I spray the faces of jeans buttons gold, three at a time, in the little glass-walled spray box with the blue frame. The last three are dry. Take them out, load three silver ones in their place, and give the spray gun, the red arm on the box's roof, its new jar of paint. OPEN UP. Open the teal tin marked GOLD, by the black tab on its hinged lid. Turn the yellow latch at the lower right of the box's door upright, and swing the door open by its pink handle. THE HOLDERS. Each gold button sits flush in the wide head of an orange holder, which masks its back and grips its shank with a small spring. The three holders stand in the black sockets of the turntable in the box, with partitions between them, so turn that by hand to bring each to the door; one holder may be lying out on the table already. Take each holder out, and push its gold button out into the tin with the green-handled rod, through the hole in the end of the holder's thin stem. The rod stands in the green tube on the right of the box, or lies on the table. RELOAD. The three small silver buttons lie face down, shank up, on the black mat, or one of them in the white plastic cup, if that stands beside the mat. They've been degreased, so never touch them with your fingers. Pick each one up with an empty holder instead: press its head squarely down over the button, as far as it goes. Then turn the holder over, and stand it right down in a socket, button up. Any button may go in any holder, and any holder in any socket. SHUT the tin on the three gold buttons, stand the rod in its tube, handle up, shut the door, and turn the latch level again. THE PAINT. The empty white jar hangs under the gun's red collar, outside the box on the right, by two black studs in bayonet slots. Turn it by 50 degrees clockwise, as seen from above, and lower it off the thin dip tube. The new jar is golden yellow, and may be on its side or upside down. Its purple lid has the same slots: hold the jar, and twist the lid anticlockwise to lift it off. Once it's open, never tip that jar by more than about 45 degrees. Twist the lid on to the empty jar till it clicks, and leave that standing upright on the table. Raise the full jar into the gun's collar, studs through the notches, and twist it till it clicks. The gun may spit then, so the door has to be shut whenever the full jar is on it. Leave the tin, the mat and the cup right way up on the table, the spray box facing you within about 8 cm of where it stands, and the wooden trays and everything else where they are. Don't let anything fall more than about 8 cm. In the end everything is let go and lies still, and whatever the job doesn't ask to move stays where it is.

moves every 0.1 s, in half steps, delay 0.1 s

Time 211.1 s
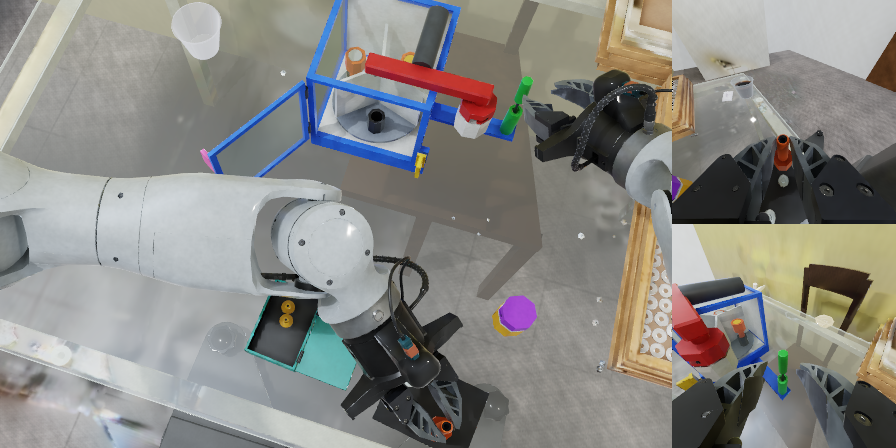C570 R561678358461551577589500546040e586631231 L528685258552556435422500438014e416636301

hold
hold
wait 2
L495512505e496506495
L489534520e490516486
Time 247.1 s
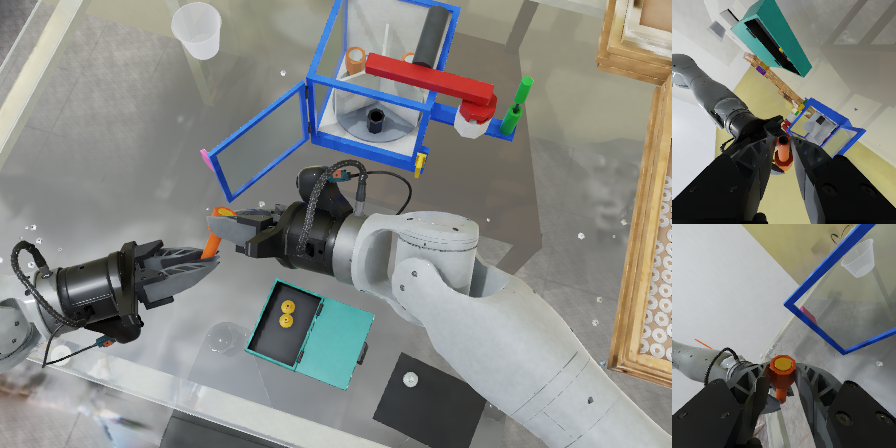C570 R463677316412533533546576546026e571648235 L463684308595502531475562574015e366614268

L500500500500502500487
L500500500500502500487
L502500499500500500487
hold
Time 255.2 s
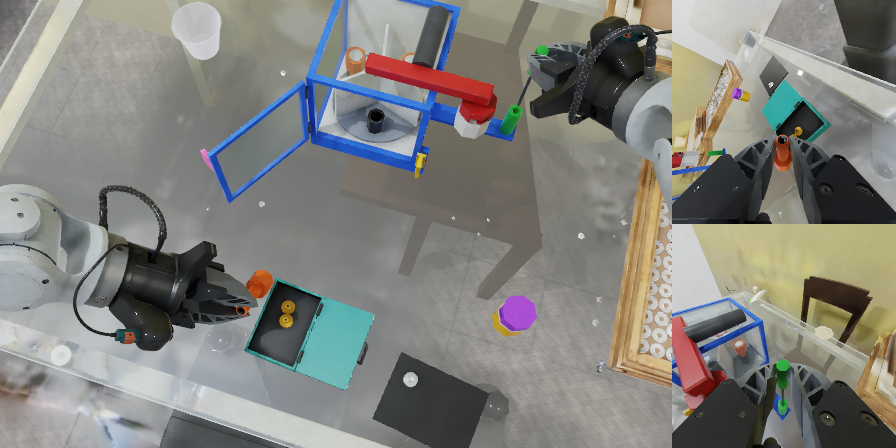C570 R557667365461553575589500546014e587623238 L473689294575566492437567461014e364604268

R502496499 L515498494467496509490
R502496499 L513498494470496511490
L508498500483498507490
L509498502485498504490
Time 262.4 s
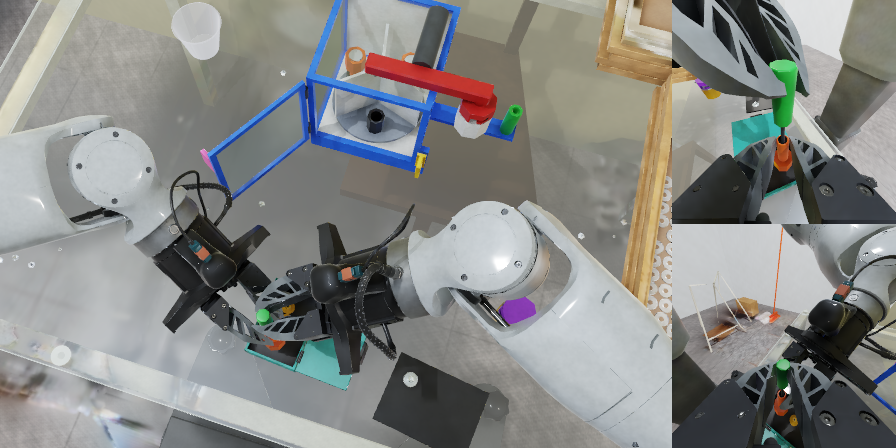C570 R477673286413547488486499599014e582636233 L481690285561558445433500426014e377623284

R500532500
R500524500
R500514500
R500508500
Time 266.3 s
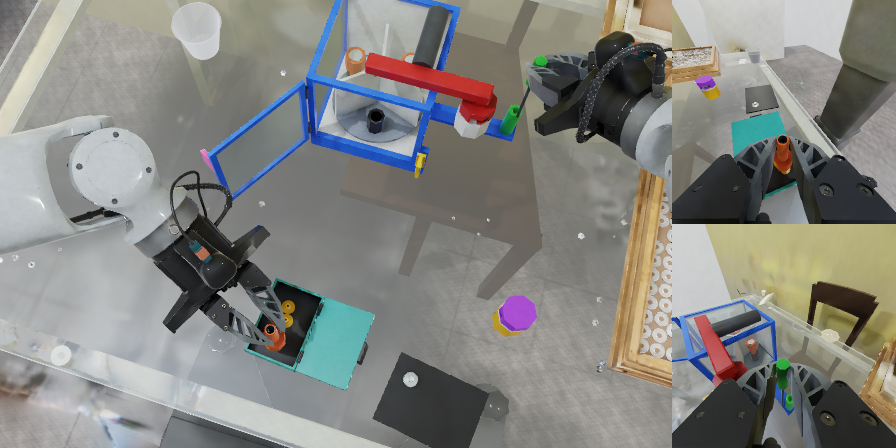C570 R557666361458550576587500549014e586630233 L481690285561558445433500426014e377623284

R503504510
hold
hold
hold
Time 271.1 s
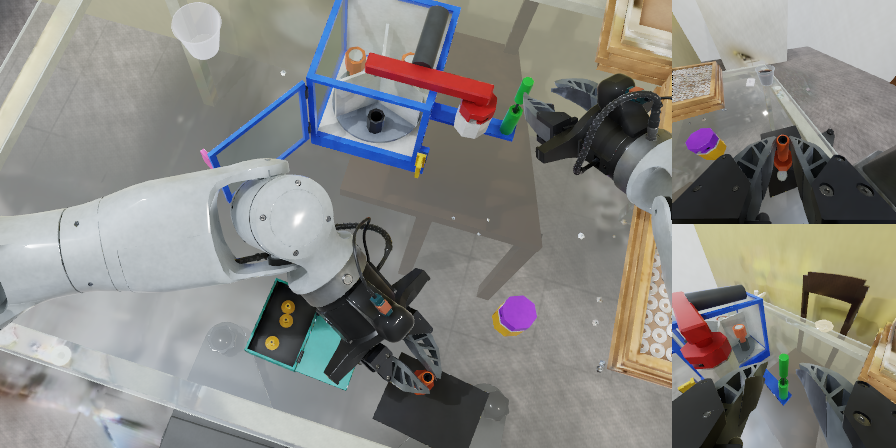C570 R561677358459546579589501546039e584635230 L525686271561558446433501426014e407646290

hold
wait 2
L495514504e496506493
L484534517e493512483
L480540518e491512482
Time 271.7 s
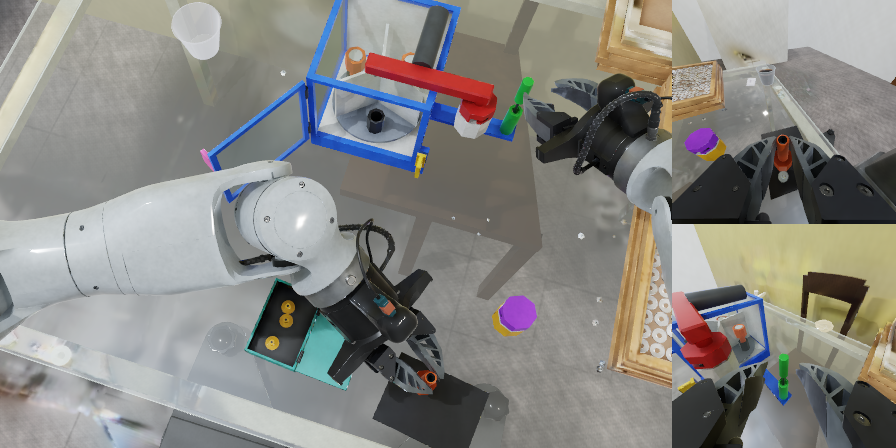C570 R561677358459546579589501546039e584635230 L525687271561558446433501426014e408647289

L489524511e493506490
L497508503
hold
hold
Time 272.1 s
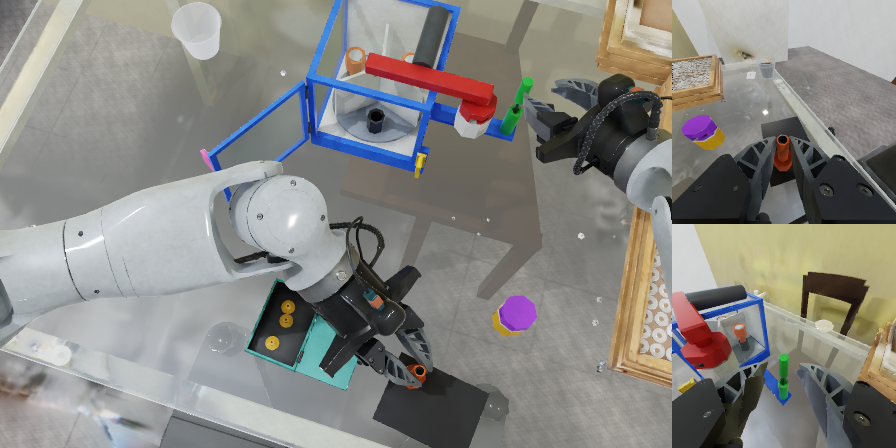C570 R561677358459546579589501546039e584635230 L523692274561557446433500426014e407649287

hold
L499504498
L498508499
L499512498
L499512498
L499512498
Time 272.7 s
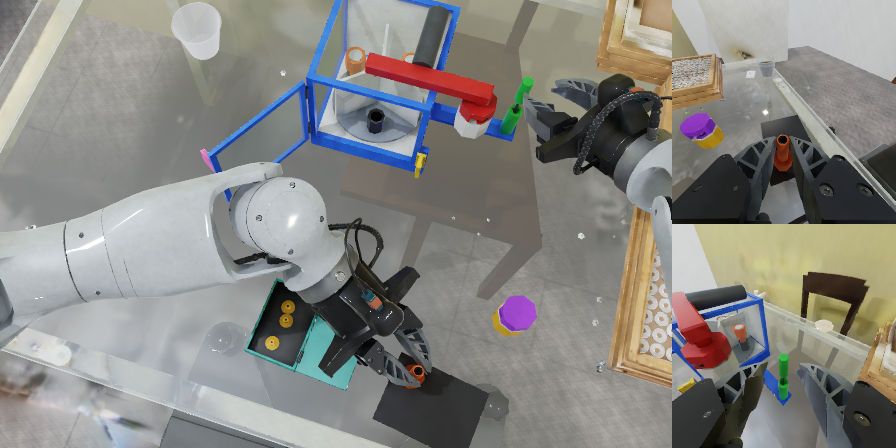C570 R561677358459546579589501546039e584635230 L523693274561557446433501426014e407649287

L499512498
L499508498
L499508498
L500510500
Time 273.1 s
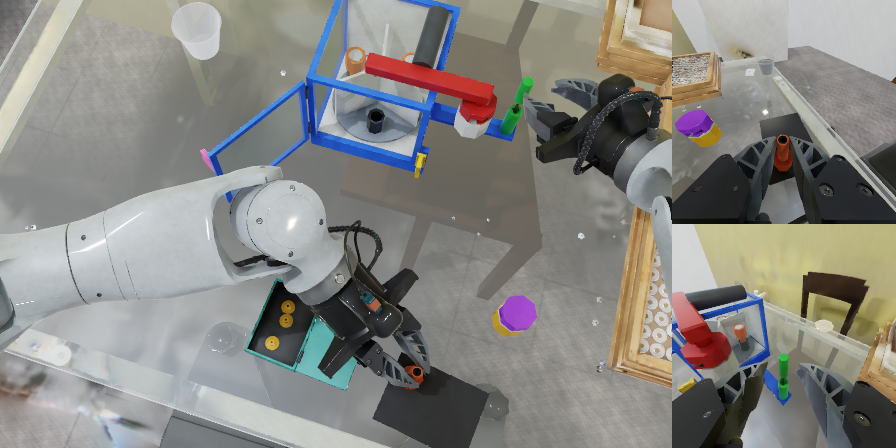C570 R561677358459546579589501546039e584635230 L523695274561557446433501426014e407650286

L499508498
L498508499501498502490
L496508499
L494510500
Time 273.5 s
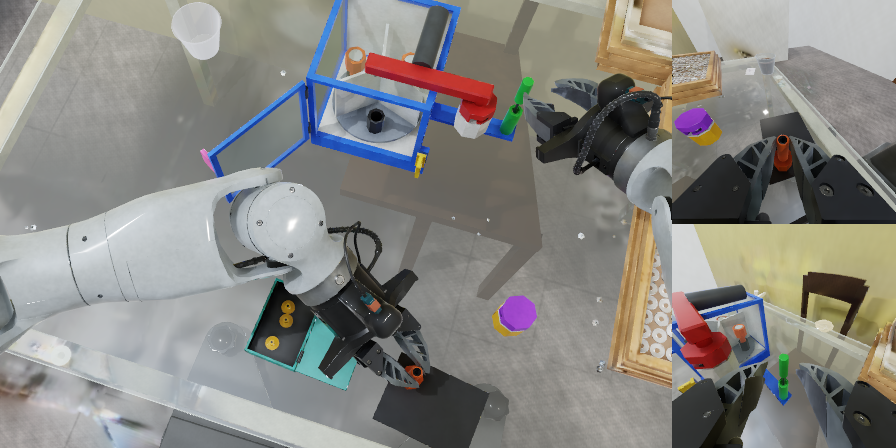C570 R561677358459546579589501546039e584635230 L523696274561557446433501425014e407650286

L492512500499500504490
L492516502
L490516503
L490520501502498506490
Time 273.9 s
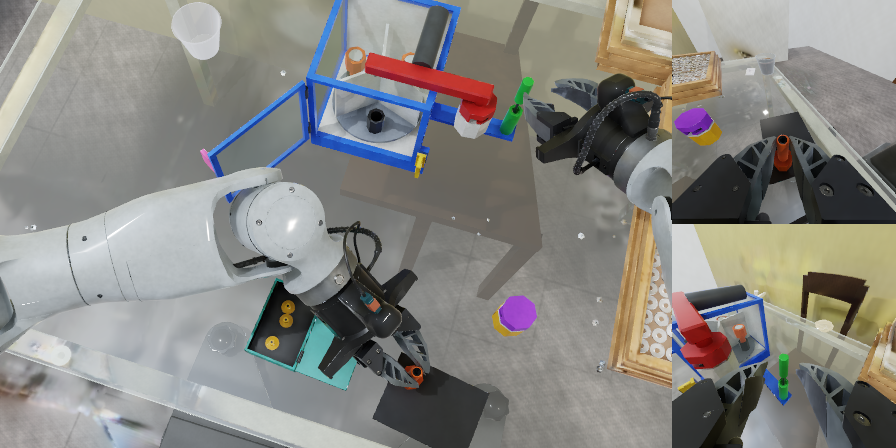C570 R561677358459546579589501546039e584635230 L523696274561557446433501425014e407650286

L488522501502498508490
L488524501502498508490
L488524503502498506490
L500500500500500500490
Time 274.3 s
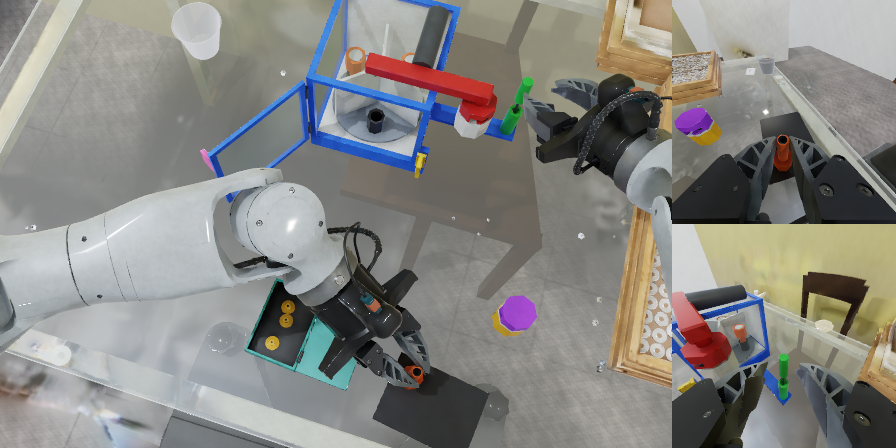C570 R561677358459546579589501546039e584635230 L523696274561557446434501425014e407650286

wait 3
L498490501
L498478501
L501458502
L502444501
L502460501
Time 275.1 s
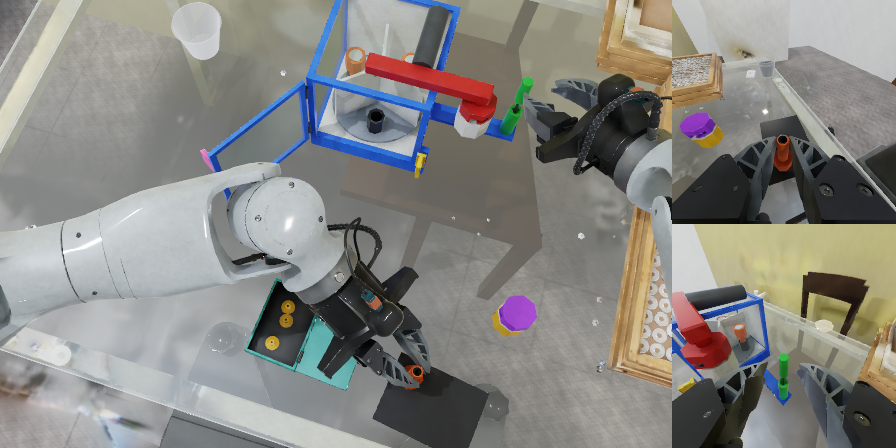C570 R561677358459546579589501546039e584635230 L523693274561558446434500425014e406649287

L501484502
hold
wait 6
L501502504501498498490e497502497
L501512512510494493490e487506485
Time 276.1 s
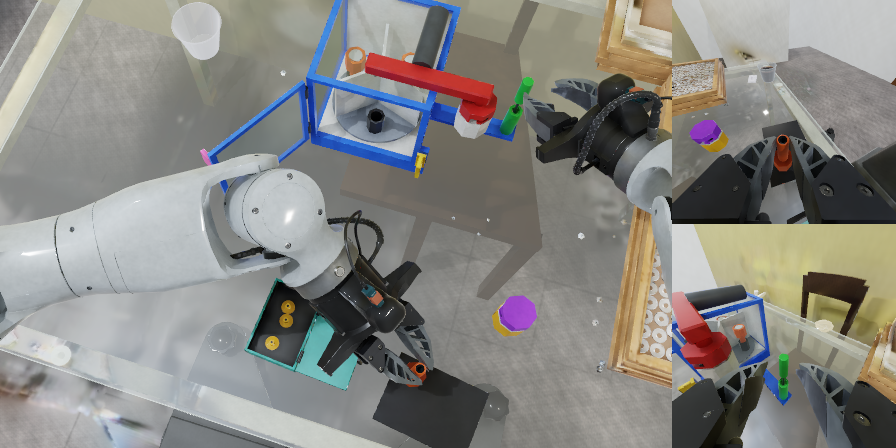C570 R561677358459546579589501546039e584635230 L523688274562558446434501425014e405648287

L501524525520488488490e475512470
L498528530526484482490e463516456
L494526537533480478490e453516443
L486518537539480477490e446512434
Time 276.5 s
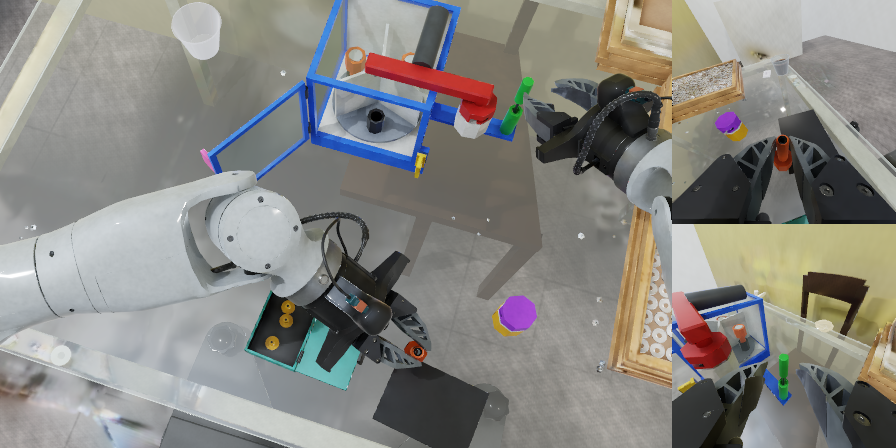C570 R561677358459546579589501546039e584635230 L523691280570559460440517422014e401650282

L478506533542482474490e440506428
L472492525544486473490e437498424
L466478512546490472490e437488424
L465462495544494471490e441480429
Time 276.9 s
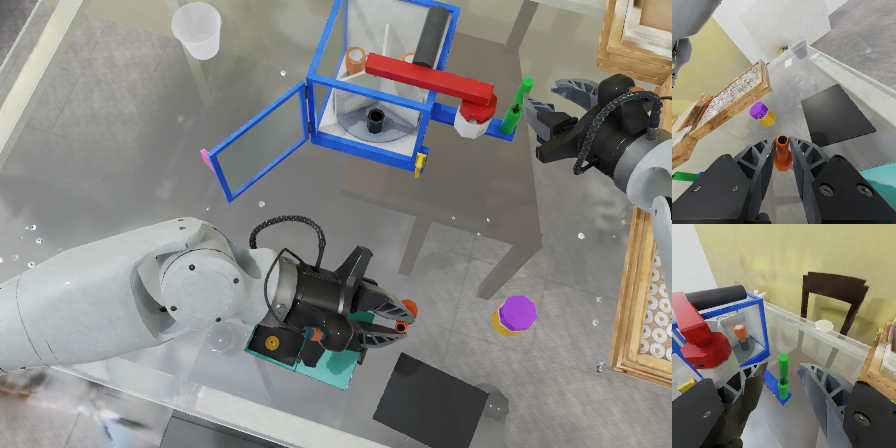C570 R561677358459546579589501546039e584635230 L519692289586551491459557429014e388650267

L464454477540500474490e444472435
L469450463535506478490e451470445
L474450453529510479490e460468455
L479456454524510483490e467470464
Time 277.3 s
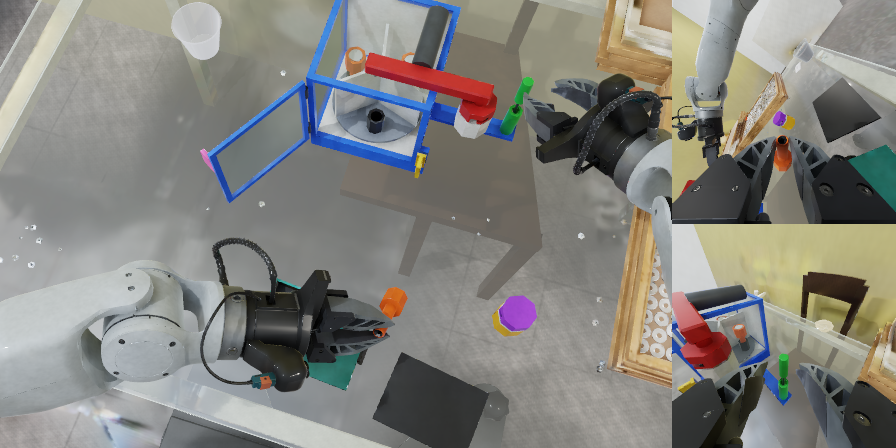C570 R561677358459546579589501546039e584635230 L513683287593537503470580448014e378646256

L484466459517510487490e476476474
L490478472509506493490e486486485
L494492487e494494493
L499498496
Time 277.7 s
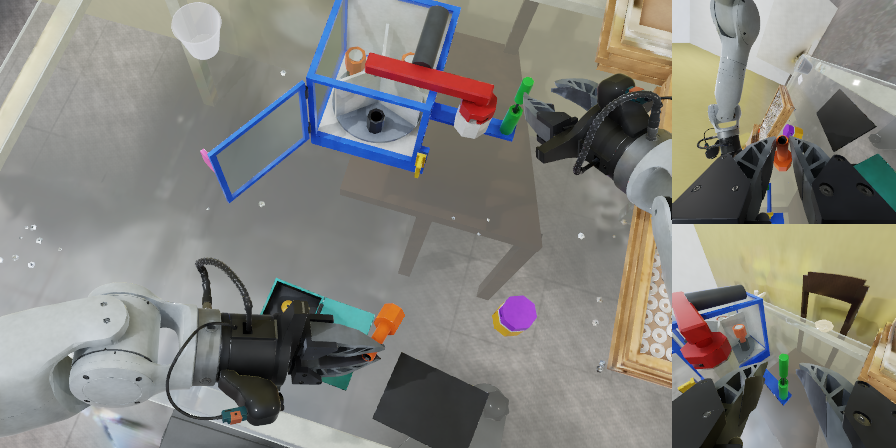C570 R561677358459546579589501546039e584635230 L510675279596527501475589461014e373641251

hold
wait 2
L498502509504498499490e499500498
L490508532510492499490e498500494
L479516564518482499490e497498490
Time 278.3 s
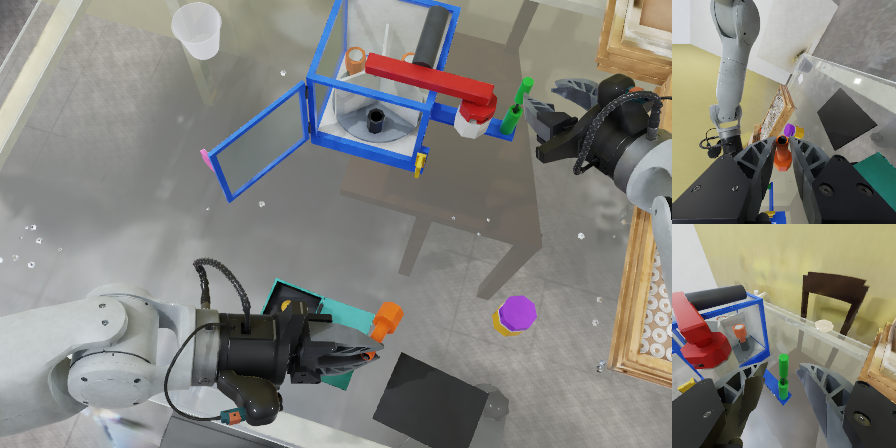C570 R561677358459546579589501546039e584635230 L509675280596527503476590463014e373641250

L466520593529474500490e494496487
L450520610537472500490e493494483
L433514616546470502490e492492479
L418510614553472504490e491490476
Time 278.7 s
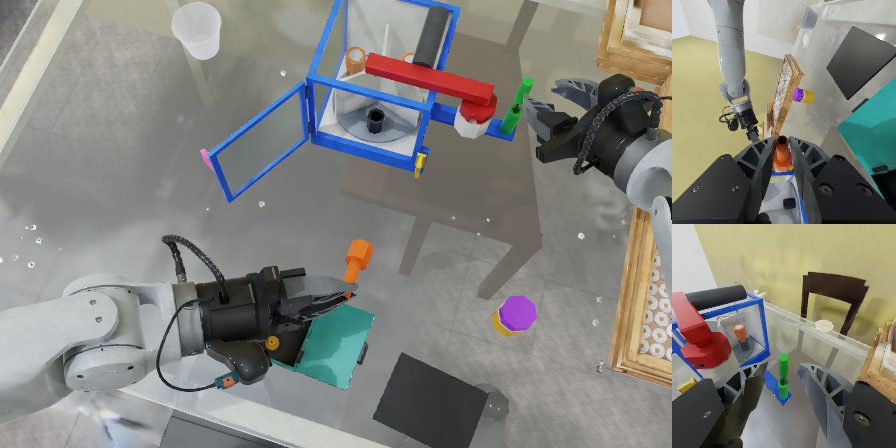C570 R561677358459546579589501546039e584635230 L501678300594522526482597483014e372640248

L410500600559478504490e489488476
L405496583564482505490e489486476
L406494556563490509490e489484476
L410496527562500514490e489482476
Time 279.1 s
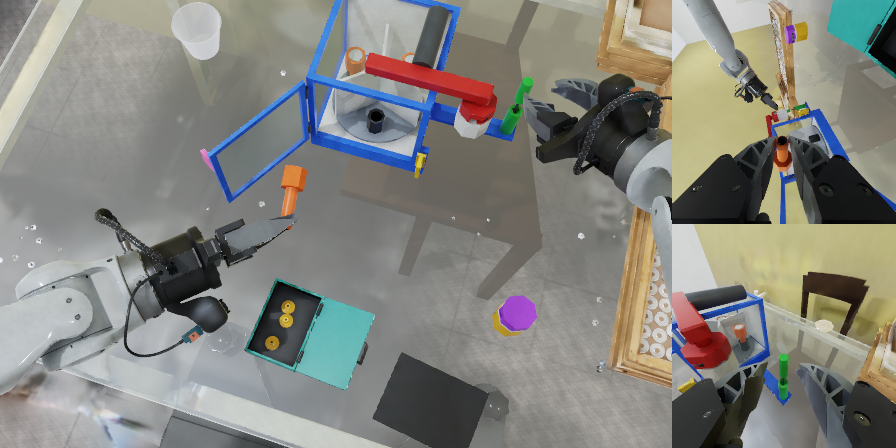C570 R561677358459546579589501546039e584635230 L484676318589507546480595525014e370637243

L418500504558508515490e490482478
L425510486552514516490e490484480
L434518471545516519490e491484482
L442522464536518519490e491484484
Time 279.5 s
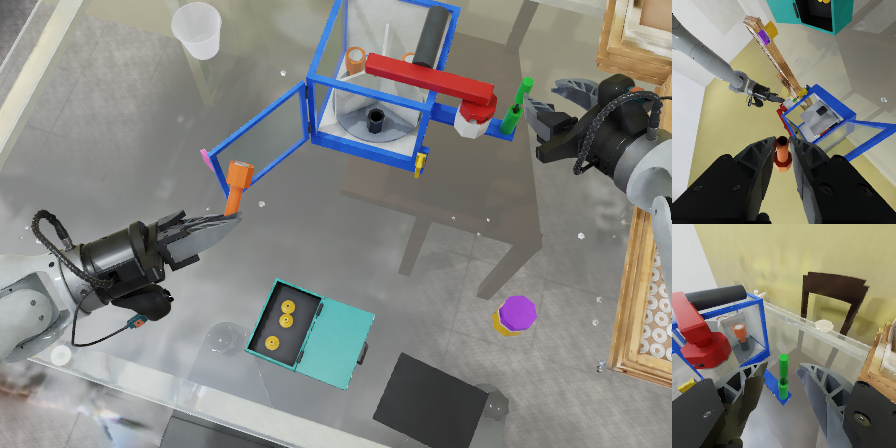C570 R561677358459546579589501546039e584635230 L469675317592498539475573563014e368634239

L452524462527518515490e494486487
L463522471518514512490e495490491
L476516482510508507490e496494495
L488506493503502503490e499496496
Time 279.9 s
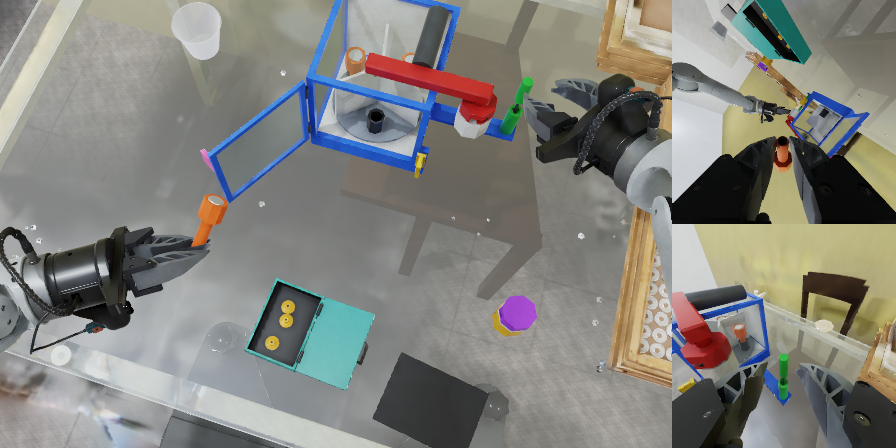C570 R561677358459546579589501546039e584635230 L460680310596500528477558578014e367632236

L496502499
hold
hold
hold
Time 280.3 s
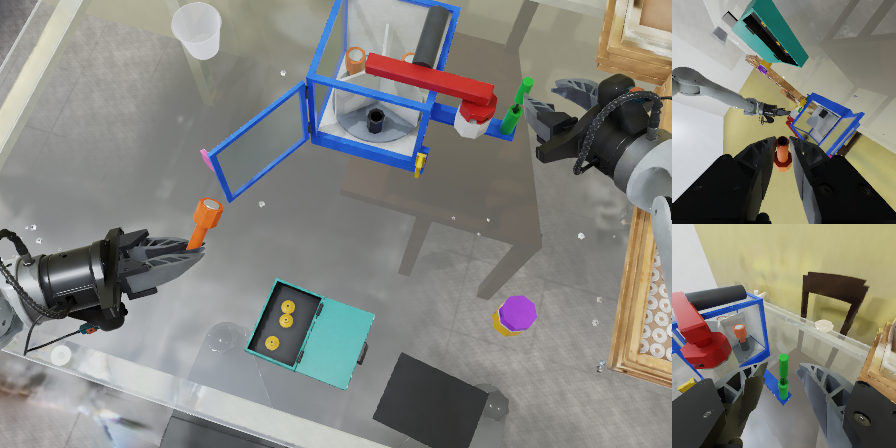C570 R561677358459546579589501546039e585635228 L459680310596501527477557579014e367631236

R488470464
R476438428
R470424409
R468428407
R480460443
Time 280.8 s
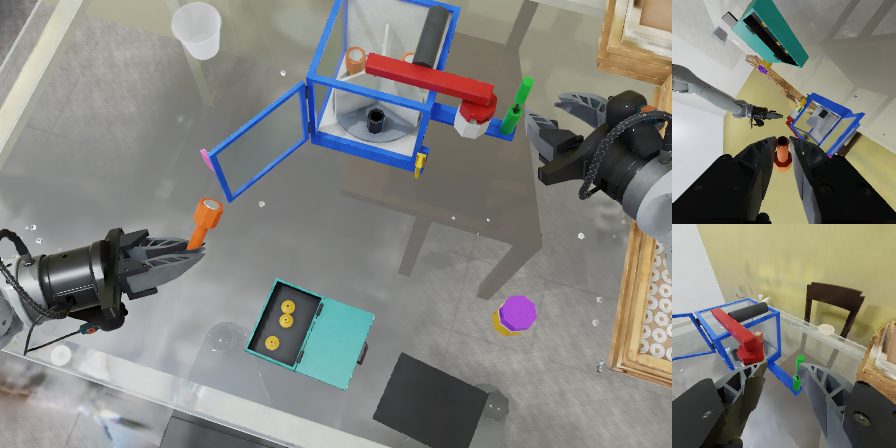C570 R557665345459545579589501545039e590630217 L459680309596501527477557579014e367631236

R492490479
R499504498
hold
hold
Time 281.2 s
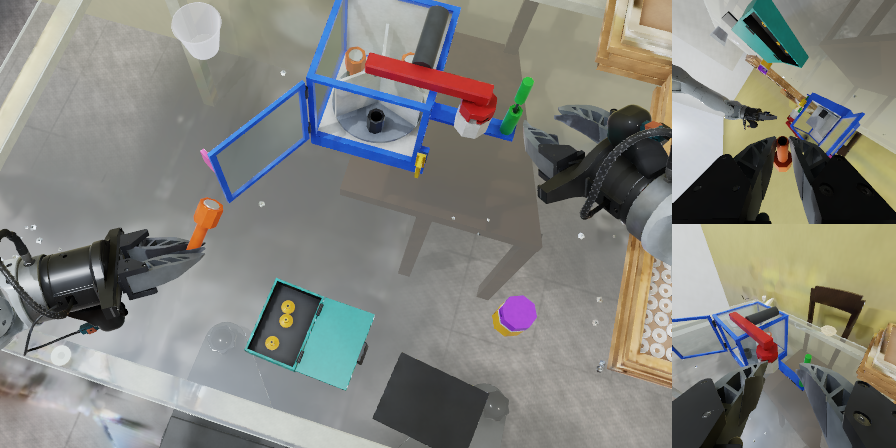C570 R555662340459545579589501546039e592626211 L459680310596501527477558578014e367631236

R477510498497498505500e497506505
R413530493489492522500e488526518
R328552480479484543500e472550535
R258556460469478559500e459568547
R220544433460472565500e447574554
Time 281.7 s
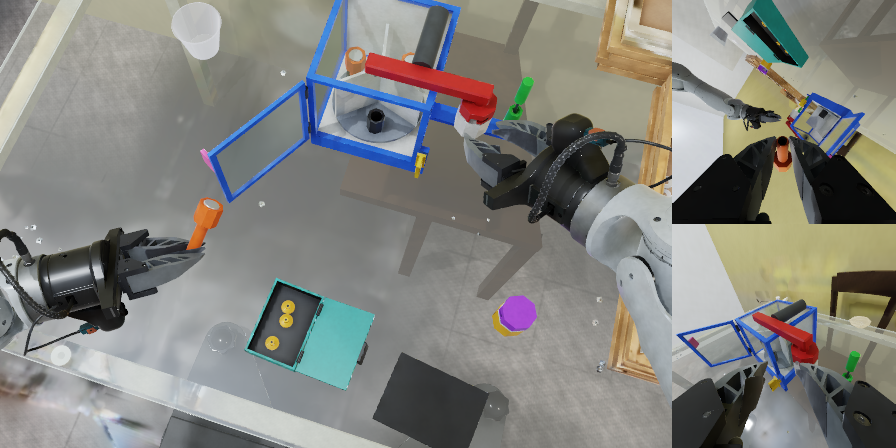C570 R539667339449544574585518549039e589631215 L459680310596501527477558578014e367631236

R211522411459466561500e439572557
R238502397461464553500e437562551
R292486403468468540500e445546542
R371484434480478524500e464528527
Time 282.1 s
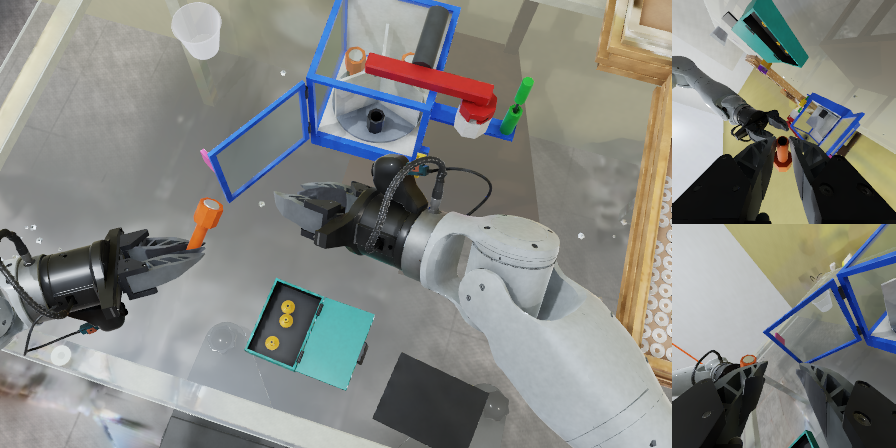C570 R484673322418533548556565551039e578645225 L459680310596501527477558578014e367631236

R446490471493490510500e485510513
R488496495
hold
hold
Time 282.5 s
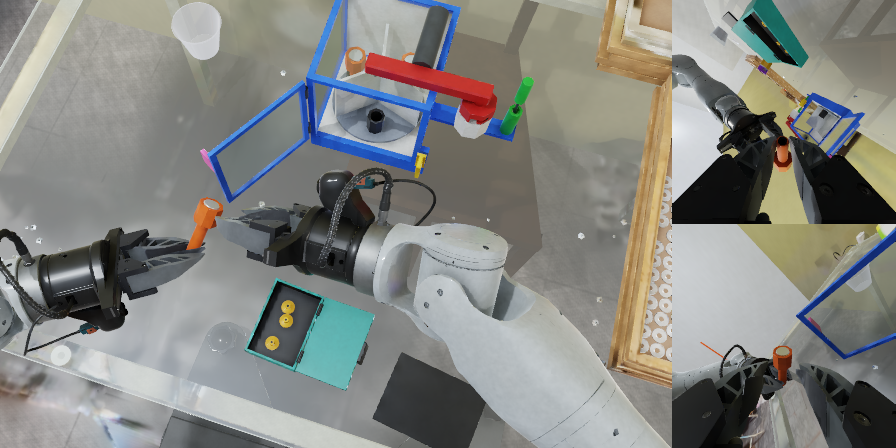C570 R468670314411527537544575550039e573649229 L459680310596501527477558578014e367631236

hold
R485504506499500498500
R476508511
R471506508499502498500
R485504504
R486500502
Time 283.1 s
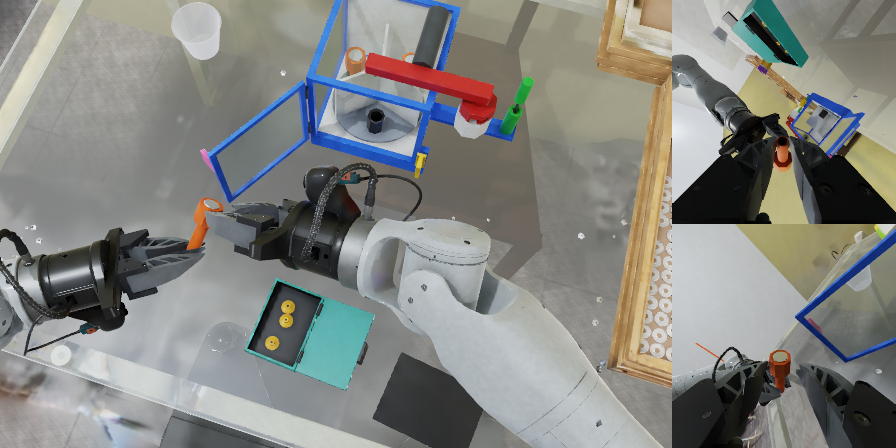C570 R465672316412529538546574549039e571650231 L459680310596501527477558578014e367631236

R485502504
R485504504
R487502506
R489502505
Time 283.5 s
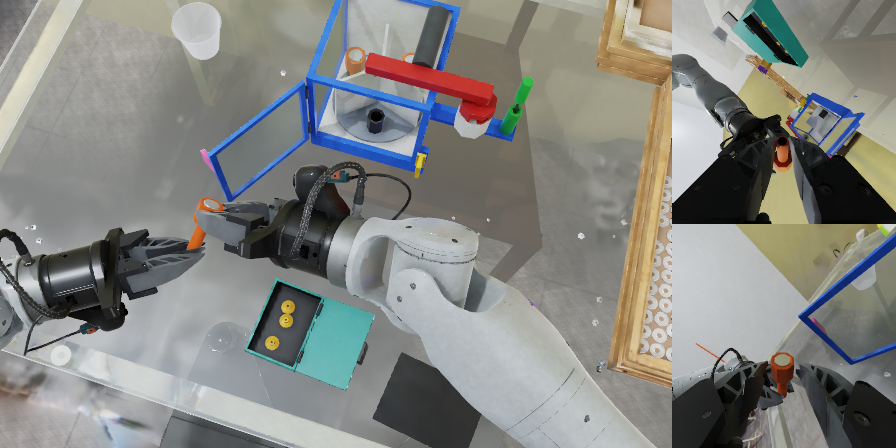C570 R462672317412529538546575548039e569651232 L459680310596501527477558578014e367631236

R489502505499502498500
R489504505
R490500501
R494500500500500500461
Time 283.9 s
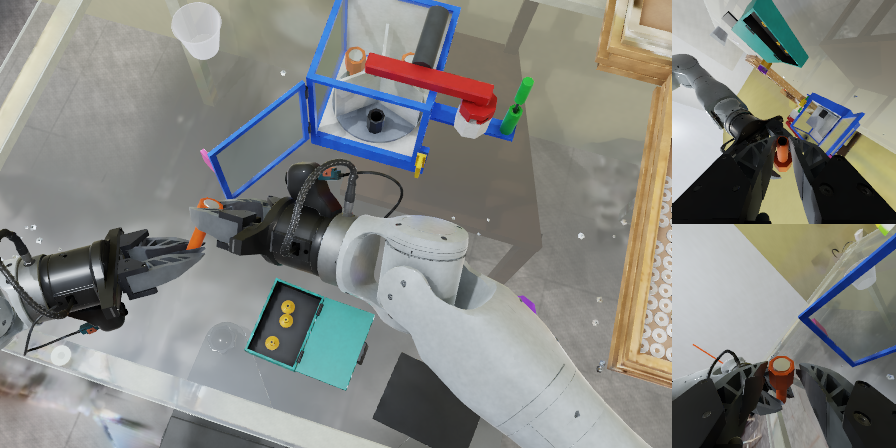C570 R460673317413530539547574548039e568652233 L459680310596501527477558578014e367631236

R498500501500500500461
R498498501500500500475
R498498501500500500475
R498500501500500500475
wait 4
L501500498502500499540
L501500498502500499540
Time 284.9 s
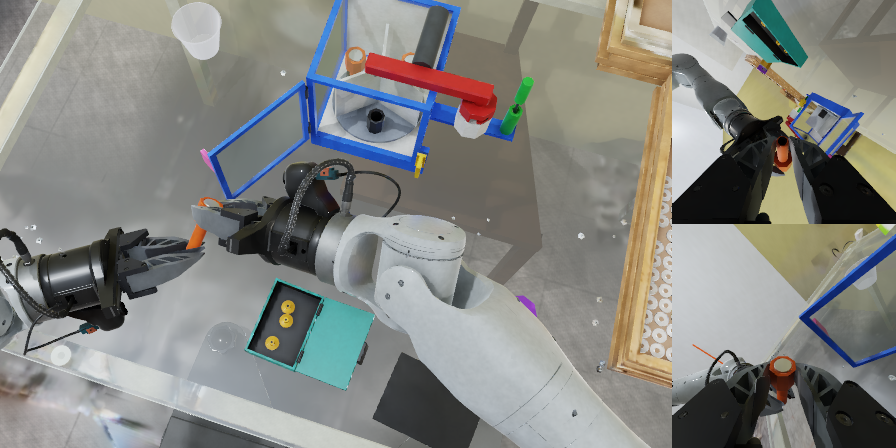C570 R460673318413530539547574548026e567652233 L459680310596501528477557579018e367631236

L500500500500500500534
L500502500500500500514
hold
hold
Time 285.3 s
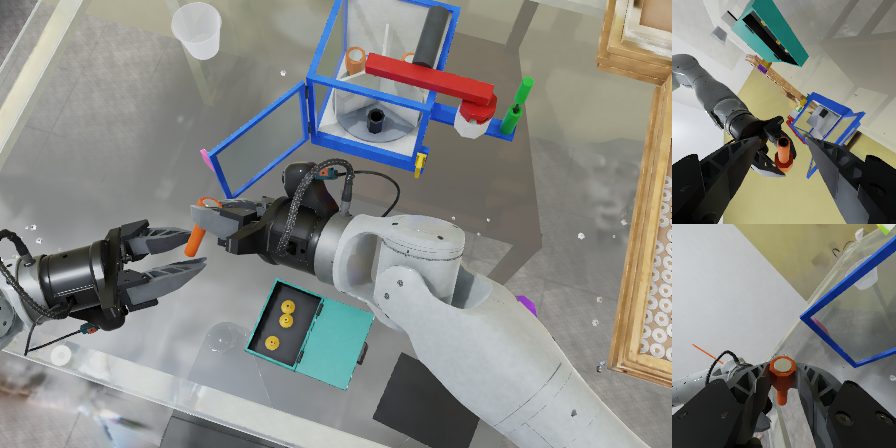C570 R460673318413530539547574548026e568652233 L459680310596501527477557579055e367632236

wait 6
R529500508
R559500517
R572504536506512490490
R566504544510520483490
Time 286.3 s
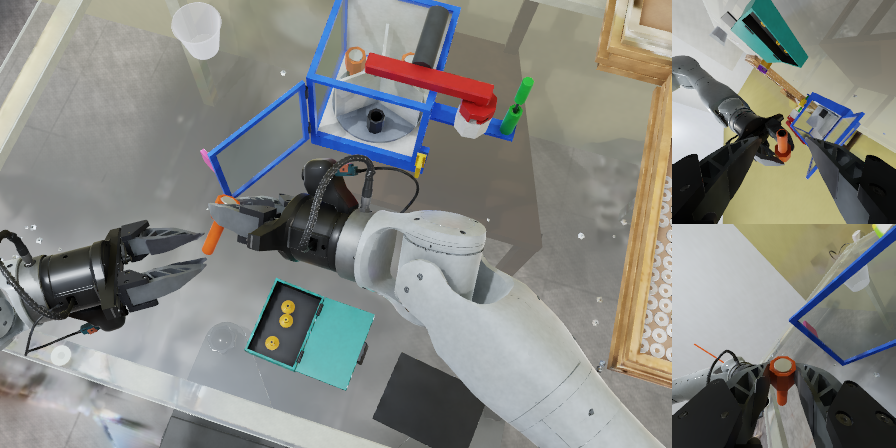C570 R467674320414531540548574547026e570650232 L459680310596501527477557579055e367632236

R554498543511524480490
R550500546512528478490
R546500545512528478490
R546502545512528478490
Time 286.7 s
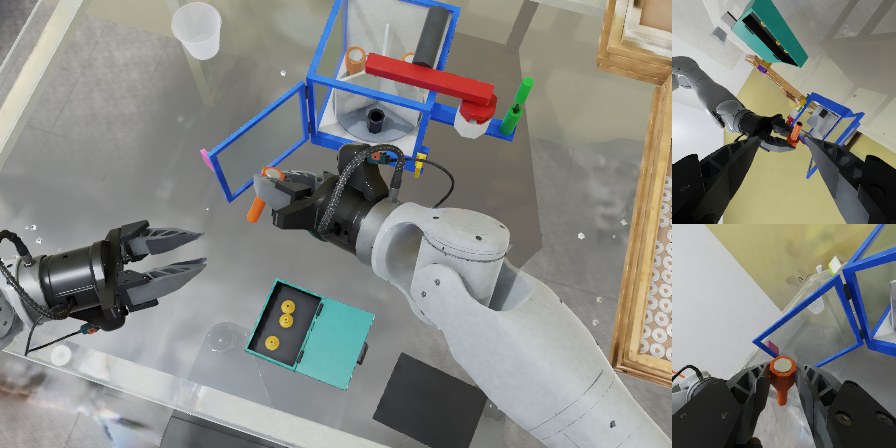C570 R477675328426539555565563543026e573648231 L459680310596501527477557579055e367632236

R544500546514528477490
R542498544512528478490
R539498543512528478490
R539500543512528478490
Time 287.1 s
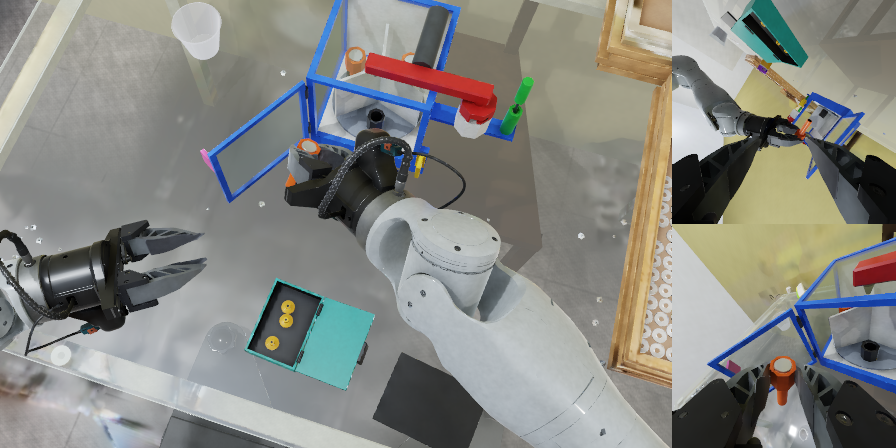C570 R489676339451545574585543530026e571650231 L459680310596501527477557579055e367632236

R537502542512528478490
R540502545512528478490
R540502545512528478490
R540502545512528478490
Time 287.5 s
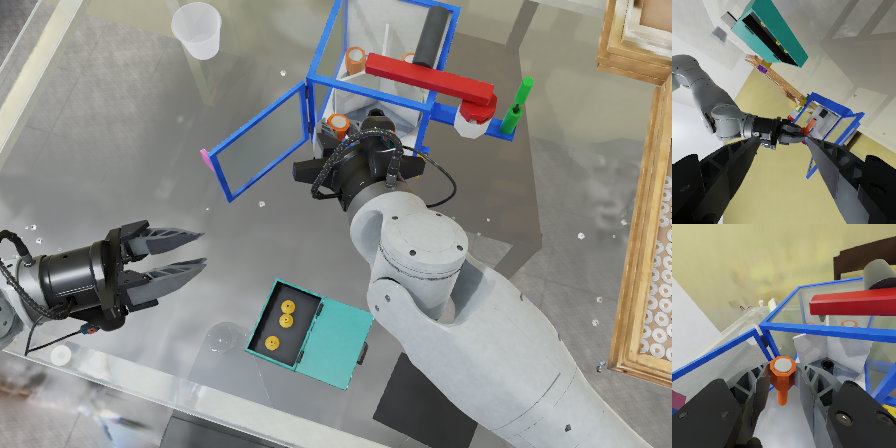C570 R499677349476544586596525514026e567652234 L459680310596501527477557579055e367632236

R520502526507514488490
R517502522506512490490
R527500530508518485490
R523502529506518486490
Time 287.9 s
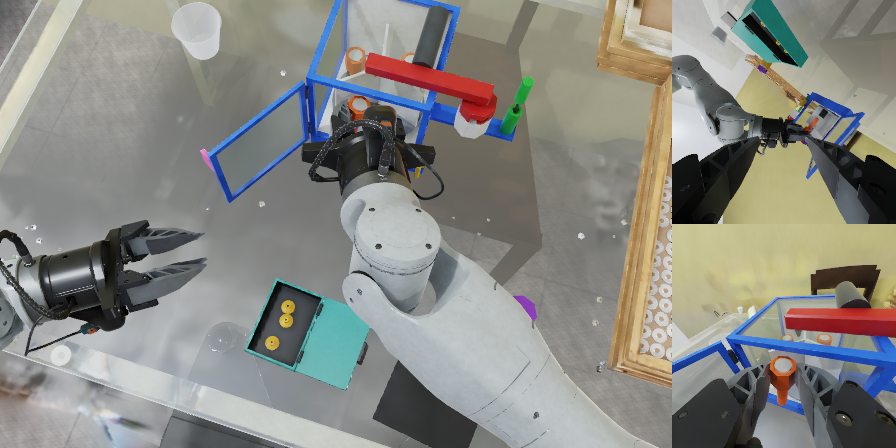C570 R505678355494541591599513501026e563653238 L459680310596501527477557579055e367632236

R511500516504510493490
R510498514505508495490
R513498515504510493490
R511500516505508495490
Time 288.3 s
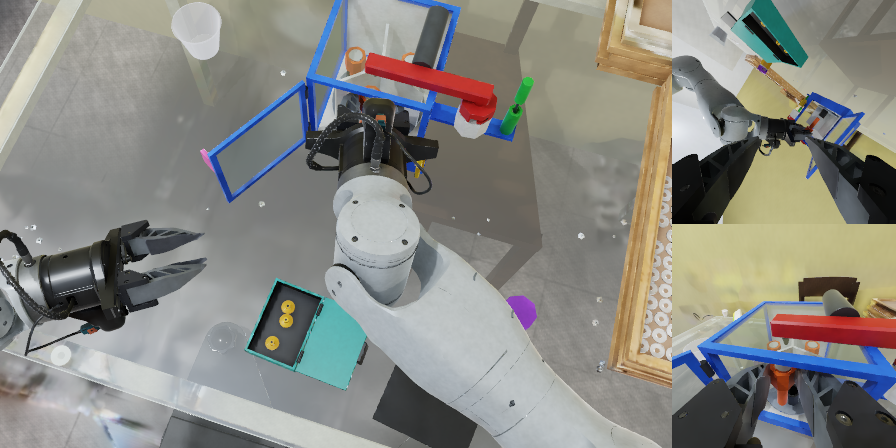C570 R509679359504538592600506493026e559654240 L459680310596501527477557579055e367632236

R508498512503506495490
R509500510503506495490
R507496510503506495490
R507500509503506497490
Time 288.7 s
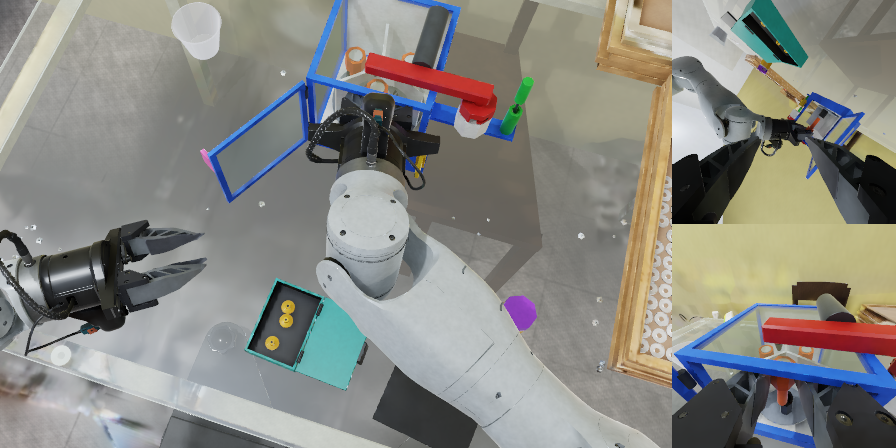C570 R511679361510535593599502488026e557654242 L459680310596501527477557579055e367632236

R507498509503504497490
R506500507501504498490
R504496505
R499496502
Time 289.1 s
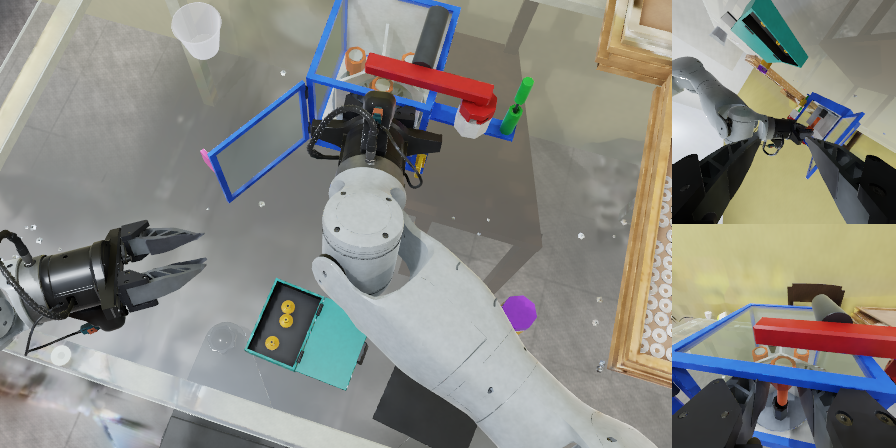C570 R513679362514534593599500485026e556654243 L459680310596501527477557579055e367632236

R499496502
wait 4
R498502499
R497506497
R497512497
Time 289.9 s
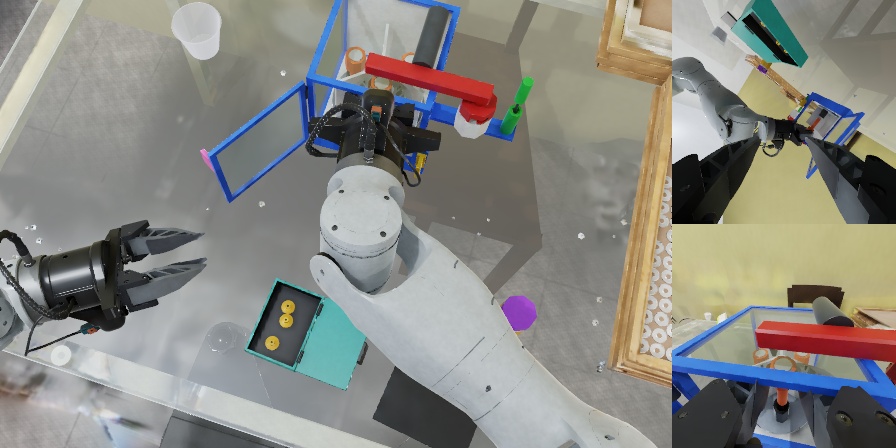C570 R512679362514534593599500485026e556655243 L459680310596501527477557579055e367632236

R497516497
R497512497
R498512499
R498512499
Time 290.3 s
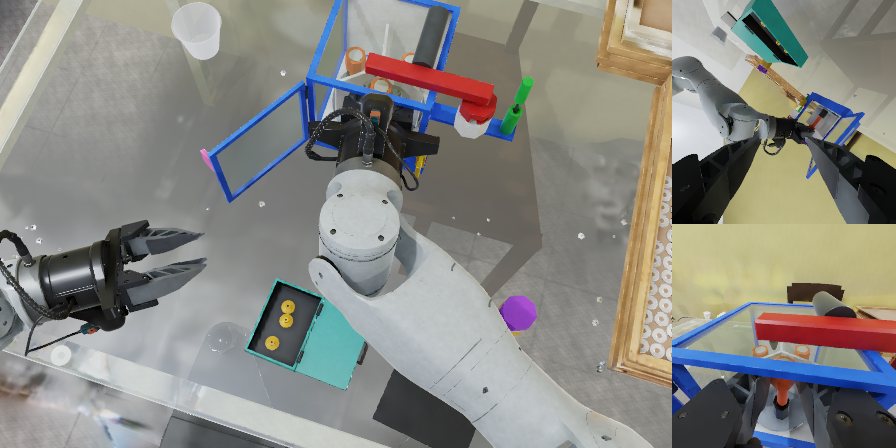C570 R512680362515534593599500484026e555655243 L459680310596501527477557579055e367632236

R498510499
R498512499
R498514501
R500512500
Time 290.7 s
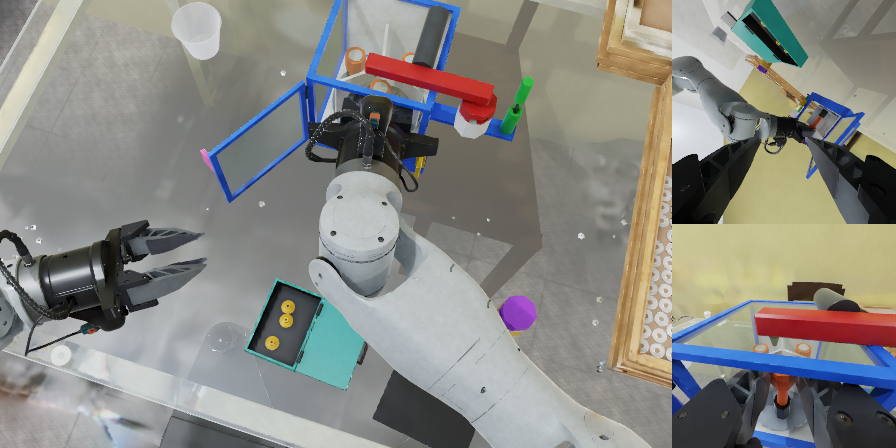C570 R512682362514533593599500485026e555655243 L459680310596501527477557579055e367632236

R498512499
R498512499
R498512499
R498512499
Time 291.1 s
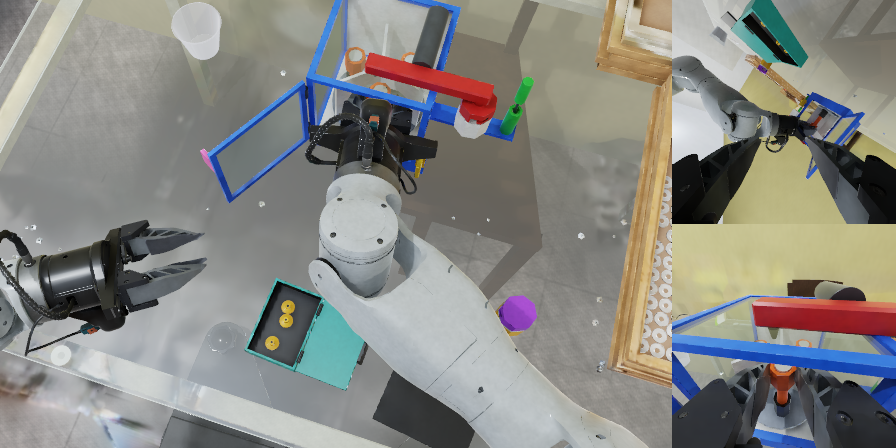C570 R512684362515534593599500484026e555655243 L459680310596501527477557579055e367632236

R498512499
R499510498
R498510499
R498514499
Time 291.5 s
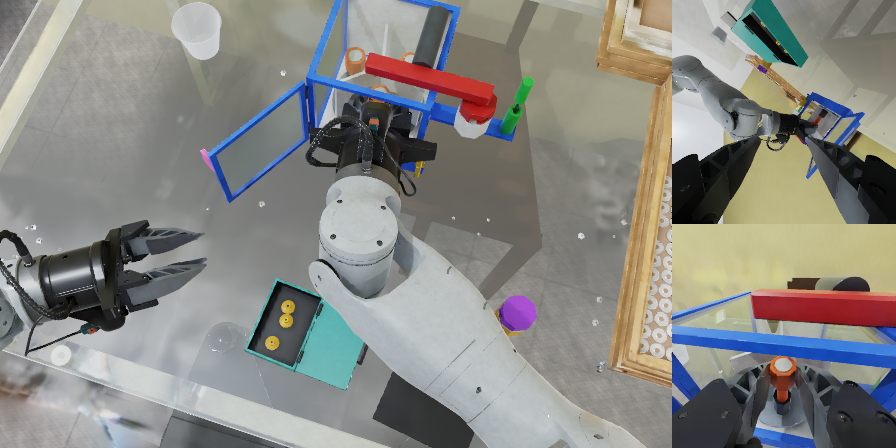C570 R512685362515534593599500484026e554655243 L459680310596501527477557579055e367632236

R498512499
R499510498
R498512499
R498510499
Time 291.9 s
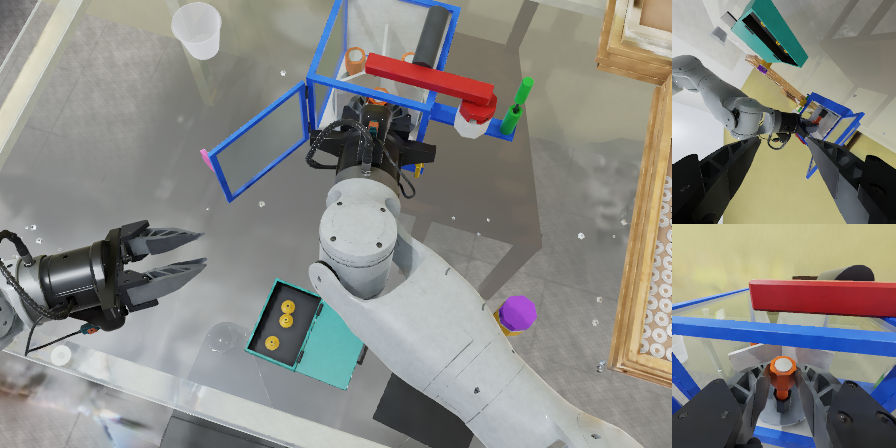C570 R512687362515533593599500484026e554656243 L459680310596501527477557579055e367632236

R498512499
R498512499
R499510498
R499506498
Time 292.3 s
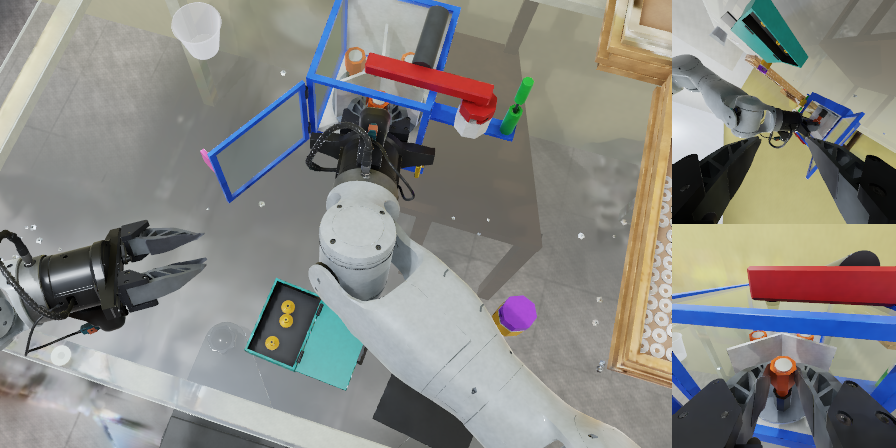C570 R512688362515533593599500484026e554656243 L459680310596501527477557579055e367632236

R499506498
R499506498
R499506498
R499506498
R499506498
R499506498
R499506498
R499506498499500498514
R499506498499500498513
R499506498498500501512
hold
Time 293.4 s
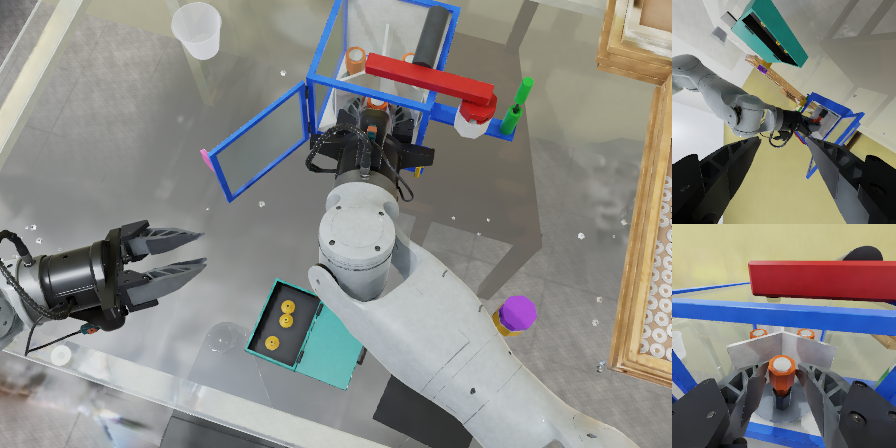C570 R512689362515533593599500485037e554656243 L459680310596501527477557579055e367632236

hold
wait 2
R496474470
R491448440
R494462456
